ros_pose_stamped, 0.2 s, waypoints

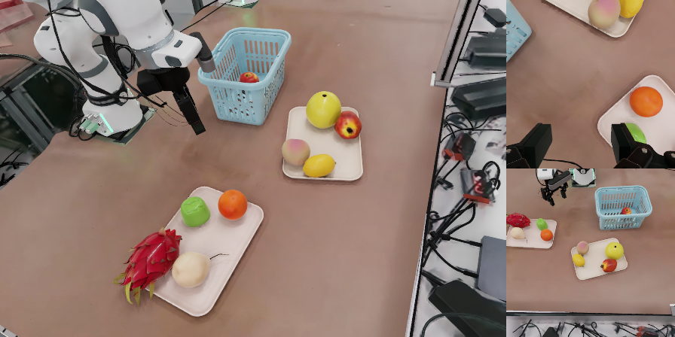R 439 -123 216, 13 8 -99, 70 -72 3, 67. Camera 860 -604 732, -34 56 -75, 91 40 -11
pose: {position: {x: 0.4393, y: -0.1235, z: 0.2160}, orientation: {x: -0.924, y: -0.376, z: -0.075, w: 0.015}}
gripper: {position: 0.0670}

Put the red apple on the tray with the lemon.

pose: {position: {x: 0.4327, y: -0.0978, z: 0.2280}, orientation: {x: -0.924, y: -0.375, z: -0.073, w: 0.014}}
